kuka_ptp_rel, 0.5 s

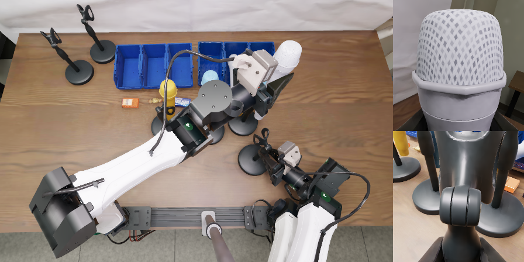R joints -39 39 11 -34 -66 -57, 194 -208 130, 72 59 -36, 62 -78 -4, 24. L joints -53 95 70 30 5 -12, 313 -181 389, 54 -84 9, -84 -51 20, 38. Camera 57 -4 791, 30 1 -95, 0 -100 -1

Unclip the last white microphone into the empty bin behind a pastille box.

R: PTP_REL {A1 -0.44, A2 6.06, A3 10.77, A4 0.36, A5 1.45, A6 5.19}
R: GRIP(0.0)
L: PTP_REL {A1 5.62, A2 -7.25, A3 2.59, A4 -20.63, A5 0.66, A6 2.66}
L: GRIP(0.0)
